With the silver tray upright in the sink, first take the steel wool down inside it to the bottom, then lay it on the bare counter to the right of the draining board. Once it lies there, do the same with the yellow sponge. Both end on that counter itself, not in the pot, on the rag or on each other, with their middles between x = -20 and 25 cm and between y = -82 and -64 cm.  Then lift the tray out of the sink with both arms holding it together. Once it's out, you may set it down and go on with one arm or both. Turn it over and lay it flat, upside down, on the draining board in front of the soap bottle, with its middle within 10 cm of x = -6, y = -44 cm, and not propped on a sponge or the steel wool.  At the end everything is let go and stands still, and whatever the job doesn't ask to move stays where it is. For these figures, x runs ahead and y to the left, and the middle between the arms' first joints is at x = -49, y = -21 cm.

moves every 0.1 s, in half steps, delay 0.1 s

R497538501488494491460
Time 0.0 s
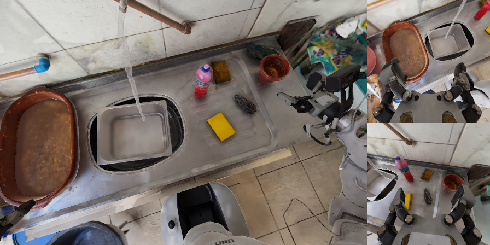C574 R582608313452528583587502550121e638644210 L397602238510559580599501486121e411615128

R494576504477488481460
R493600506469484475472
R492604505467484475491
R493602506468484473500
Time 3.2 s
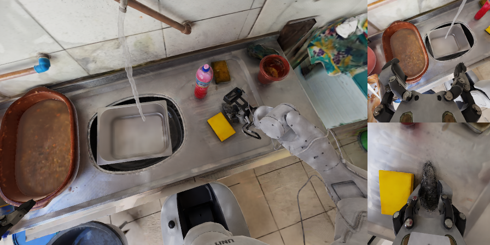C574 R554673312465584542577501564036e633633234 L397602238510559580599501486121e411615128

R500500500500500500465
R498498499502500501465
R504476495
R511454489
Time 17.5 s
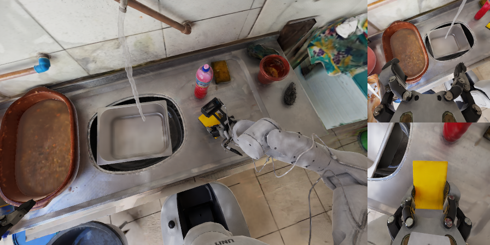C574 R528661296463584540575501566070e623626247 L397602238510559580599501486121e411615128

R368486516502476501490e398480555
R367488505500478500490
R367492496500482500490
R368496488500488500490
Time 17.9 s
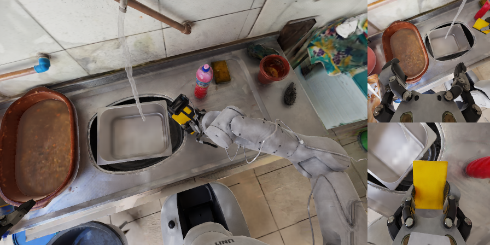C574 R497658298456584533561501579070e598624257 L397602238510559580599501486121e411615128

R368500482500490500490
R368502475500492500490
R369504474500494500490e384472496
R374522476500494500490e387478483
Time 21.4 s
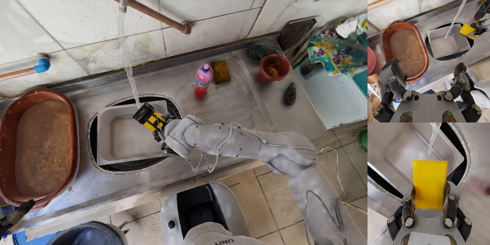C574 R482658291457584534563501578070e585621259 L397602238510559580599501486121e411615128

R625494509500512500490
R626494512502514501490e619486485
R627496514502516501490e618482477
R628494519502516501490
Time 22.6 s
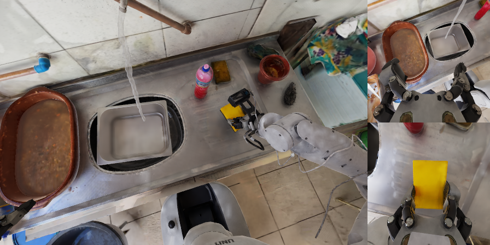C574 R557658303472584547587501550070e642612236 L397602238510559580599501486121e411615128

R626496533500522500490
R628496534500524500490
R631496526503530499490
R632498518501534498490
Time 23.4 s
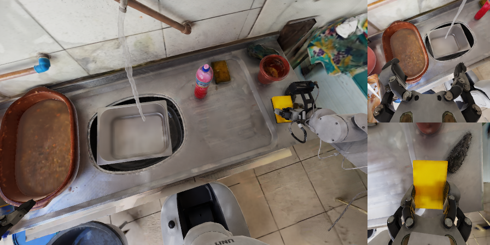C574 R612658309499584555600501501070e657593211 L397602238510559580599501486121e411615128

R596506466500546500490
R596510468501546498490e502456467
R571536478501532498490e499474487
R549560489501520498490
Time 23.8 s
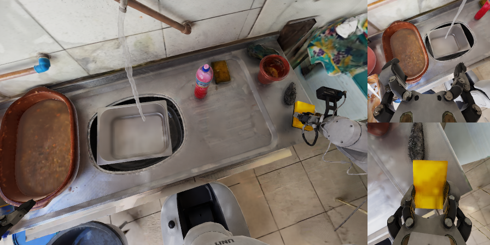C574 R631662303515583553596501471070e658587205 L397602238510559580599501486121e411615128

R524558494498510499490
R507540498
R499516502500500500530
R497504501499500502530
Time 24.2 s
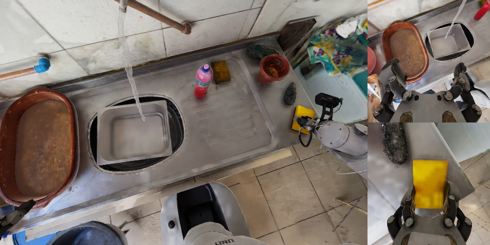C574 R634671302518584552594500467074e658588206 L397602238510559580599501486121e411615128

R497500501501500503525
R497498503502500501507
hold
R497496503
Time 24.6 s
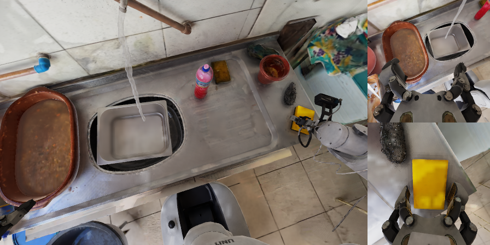C574 R634671302518584551594500466099e658588206 L397602238510559580599501486121e411615128

R497498503
hold
hold
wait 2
R488468491500498500500 L504514512494498500460
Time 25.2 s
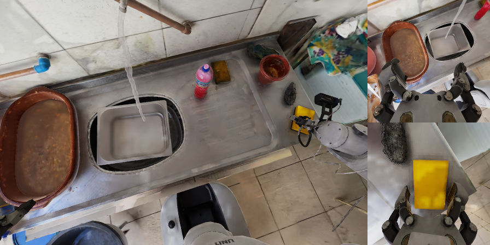C574 R634671302518584552594501467099e658587206 L397602238510559580599501486121e411613129

R479436481499498502500 L506526524485496501460
R445428477499490504460 L513538533478496500460
R412440473495486507460 L513544539476494502460
R386466474493480508462 L512548541474494501460
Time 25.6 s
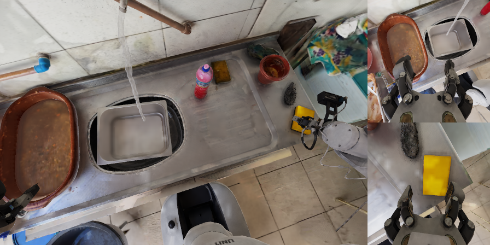C574 R623659297512586550596503472068e658586205 L399609244507569572600500491062e407607132

R377486479492478510481 L513548539474494501472
R373498475491478512492 L511550538474494501487
R374500476492478510500 L511550538471494502500
R377502475492472514500 L511550538471492502500
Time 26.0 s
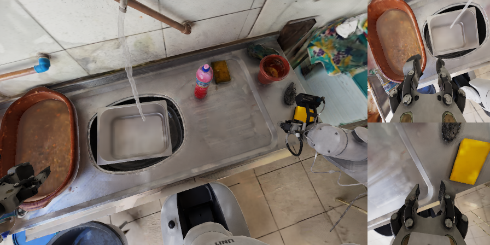C574 R601657293500589547599508485049e657590210 L401617251504579561600499495035e403595138

R427504483494490504500e476430553 L506530524485496501500
R423502483493494502500e462390567 L506530524485496501500
R391504478489484500500e442374596 L509540533478494500500
R330510463485470505500e417382629 L511548538473494503500
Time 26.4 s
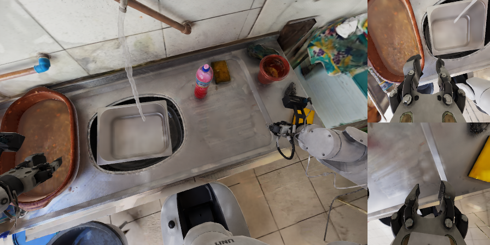C574 R590655291492589545599514490049e655587216 L403624258501587549600499500034e400583149

R289516454484462509500e394396648 L507550539471492502500
R266520445482458514500e378414652 L508552540473492503500
R275522440480460514500e373436638 L506554541473492503500e517464596
R329520450484468509500e385460600 L508556541474494501500
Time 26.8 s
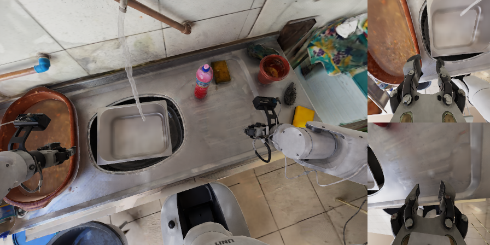C574 R553655284477592533597521510049e638569236 L405635267498596530600500506034e403570169

R370510472488476508500 L508556541477494500500
R378504477491478507500 L506558541476492502500
R377508485488482508500 L502560539478494502500
R375512491486484508500e392492547 L502560539478494500500
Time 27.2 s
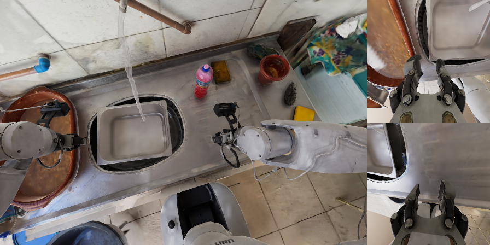C574 R530656280467592523594528521049e619564249 L407645275497599515600502509034e408568187

R378518507483490506500e387502543 L499560536480494501500e546516588
R380522518481494506500 L497560537484496502500e547524580
R386528536476500506500 L489556528490496503500
R391534544473504505500 L492554521493496502500
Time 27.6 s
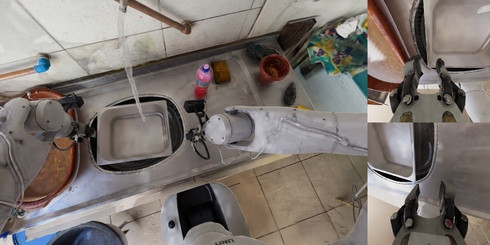C574 R502660283461592505590537522049e595568259 L407658283496600502599503513034e417573205

R411534549477508504500 L492544516
R428532548480508503500 L495536513
R462520526487504499500 L495520507e515506516
R488510508 L499506502e511498511
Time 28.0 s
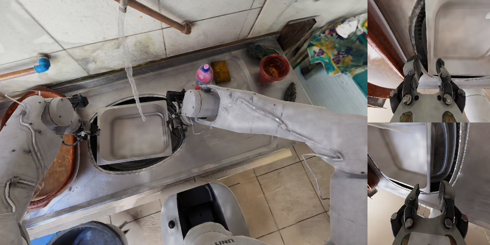C574 R488664291459591495590542513049e580576262 L406665286496600501599504513034e420577210

R500504500 L494498500
R502504501 L497498501
R501504498
R501504498
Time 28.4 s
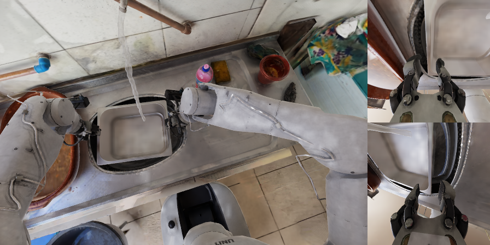C574 R487665291459591494590541512049e578577262 L406666286496600500599504513034e421577211

hold
hold
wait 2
R492522499 L499522502
R482544497 L497546501
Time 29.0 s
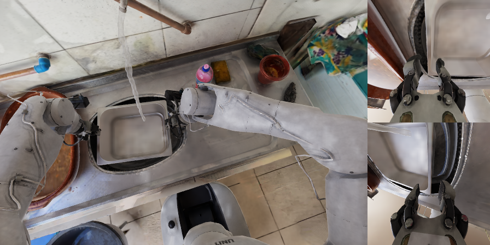C574 R487666292459591494590541512049e576578262 L405666286496600501599504514034e421578211

R479556492 L500562496
R479554494 L500562496496500499500
R482542497 L500550496
R486532497 L500538496
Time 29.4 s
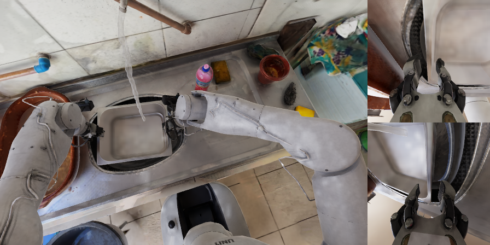C574 R483676290459591494590541512049e572584263 L405676286496600500599504513034e422583213

R492516499502502501460 L501520498500500500466e509502510
R498506499502502501460e493494497 L503508499500500500466e510496508
R500500500500500500465e494490498 L496500499499500502479
R501498503500498500484 L498500499500500500485
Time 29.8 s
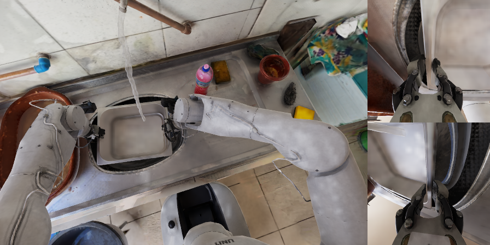C574 R482679290459591494590541512014e570585262 L405680286496600500599504514016e423584215

R499498502502500501487 L500500500500500500485
R499498502502500501487 L498500499500500500485
R499498502500500500487
R502472501 L502474501500500496490
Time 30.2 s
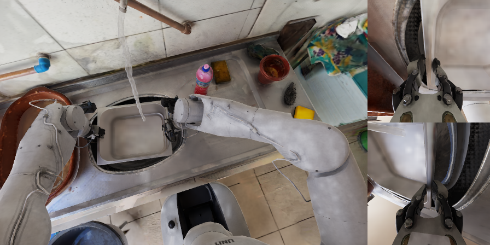C574 R482679290459591495590541512014e570585262 L405680286496600500599503514016e423584214

R502446501499500504490 L504450500500500489490
R503418503502500507490 L507420503505500481490
R506404500501500509490 L510406502506500474490
R513404499509498510490 L518404498513500471490
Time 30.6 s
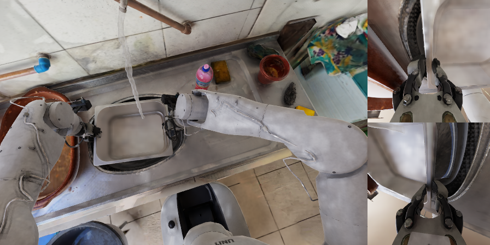C574 R483668289457590494589543512014e575579262 L407669285507600500599493513015e420580211

R520410499517498511490 L525408497523498468490
R523428491519496512490 L528422487528500470490
R523444491522496510490 L527436487531500475490e455464416
R521464491519496507490 L525454486524502481490e469474435
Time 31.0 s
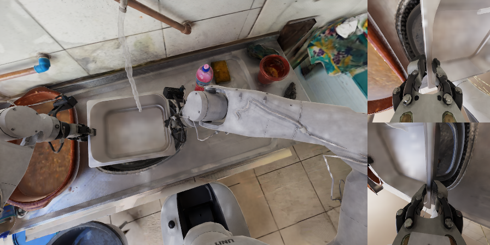C574 R487651289450586505585549520014e586568260 L413652283530594519594468511015e412573198

R514474492515496506490 L517468489518502487490
R508488497507498503490 L508482495509502493490
R504496500 L503492497
L502494501
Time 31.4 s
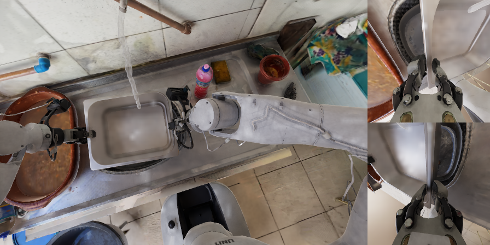C574 R489648287447584509584549524014e591565259 L414648282535590525592463507015e408570190

L501494503
L501494503
L501494503
L499496502
hold
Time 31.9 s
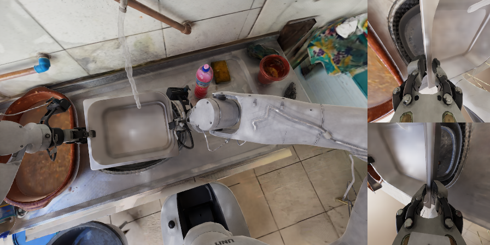C574 R489648288447584510583550524014e592565259 L415648282535590526592463507015e408570190

hold
hold
hold
R520492497511498506490 L522488493513500494490
R543484495521494512490 L546478485524500488490
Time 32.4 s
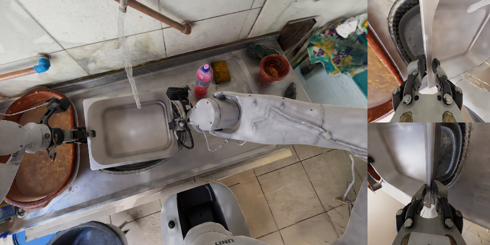C574 R490647288445583512582550527014e596565258 L416647282536589529592461505014e406571185

R559478490528492515490 L565472476534502485490
R566476491532492517490 L574468475540502485490
R566476489532490518490 L575468473540504485490
R566478491533488521490 L574468475542506486490
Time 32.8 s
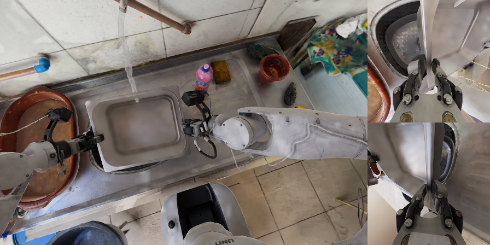C574 R502642286434571526573552545013e613564252 L430640277545574551588452492013e401575168

R564480490533488521490 L569470477543510489490
R562484489532490518490 L567472476540510490490
R558486488533490519490 L561478476540512492490
R556490489533490521490 L558480477541514492490
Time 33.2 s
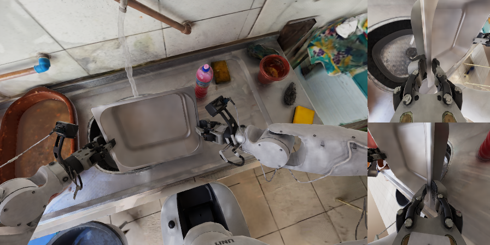C574 R513638285423554535561548563013e630569245 L441635273552555565584453472013e399582154

R556492489531488520490 L554484476541512494490
R555492491533488519490 L555486474540512496490
R554492493534488517490 L554488476537514497490
R553494495534488517490 L552488477537516497490
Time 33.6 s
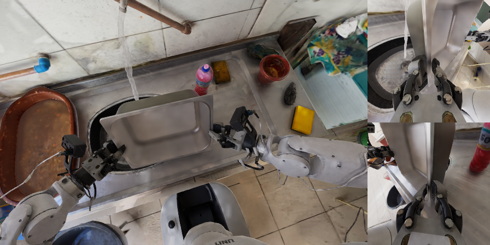C574 R525635281411529536545534583011e646581232 L453630268561529573578466448012e400588147

R548494499534486517490 L547490477539516500490
R546494503532486517490 L545492478536514501490
R544494508535486515491e521552461 L541496483535516503490
R540494509537486516491 L535498486536516505490
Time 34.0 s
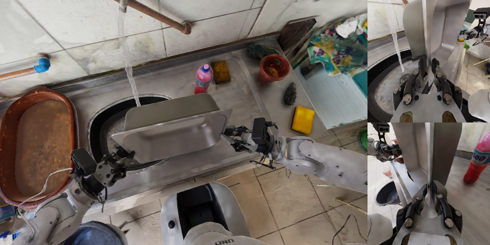C574 R534633279405509528530514594010e653591223 L462626264570508571572487432011e400588149

R532498510536486514491 L529504492536516507490
R525502512535486509491 L523506496536516507490
R519502512538484508492 L518508498535518509491
R517502511538484508492 L513508499534518511491
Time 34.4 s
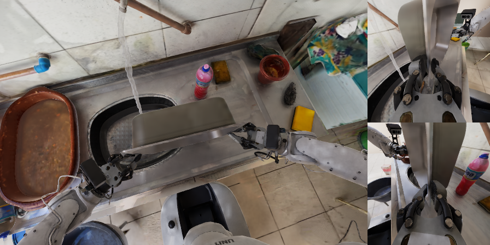C574 R539632280402494517517488598009e651591227 L468625262579494561562512422009e399585160

R514504509536486505492 L510508502536516514492
R512504509537486503493 L510506502536516514492
R511502511539486504493 L510506502535516515492
R511500511539486504493 L509504504537516516493
